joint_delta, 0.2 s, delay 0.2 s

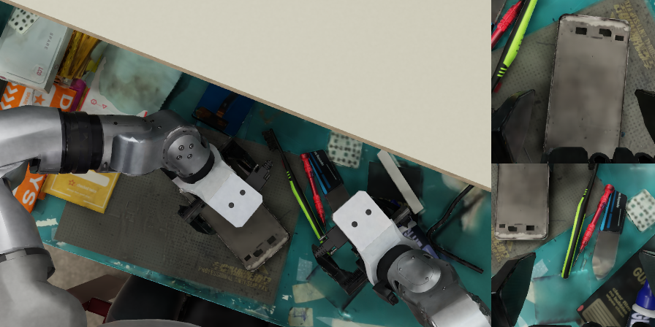R joints -30 -74 35 -36 64 51 10, 214 -104 97, 26 50 -82, 88 -48 -2, 80. L joints -73 56 -91 -11 -32 15 -43, 197 33 48, -21 -48 -85, -92 40 0, 81. Camera 132 -7 891, 14 5 -99, 34 -94 0

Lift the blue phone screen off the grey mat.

R500500500500500500500501 L517531556474381625601501
